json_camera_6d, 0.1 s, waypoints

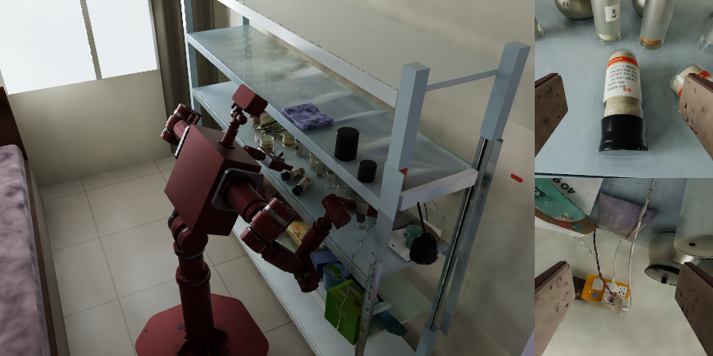R 401 124 1803, 67 16 73, -71 -16 68, 58. L 84 -61 2142, 73 23 64, 49 48 -73, 63. Base. Camera 1245, 0 -83 -56
{"right": {"position": [0.401, 0.124, 1.803], "rotation": [-0.224, 0.975, -0.008, -0.712, -0.158, 0.684], "gripper": 0.058}, "left": {"position": [0.084, -0.061, 2.142], "rotation": [0.473, -0.847, -0.243, 0.489, 0.481, -0.728], "gripper": 0.063}, "base": [0.000, 0.000, 0.000]}

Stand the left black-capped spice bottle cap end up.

{"right": {"position": [0.401, 0.124, 1.803], "rotation": [-0.224, 0.975, -0.008, -0.712, -0.158, 0.684], "gripper": 0.058}, "left": {"position": [0.082, -0.063, 2.145], "rotation": [0.479, -0.842, -0.250, 0.491, 0.493, -0.718], "gripper": 0.062}, "base": [0.000, 0.000, 0.000]}
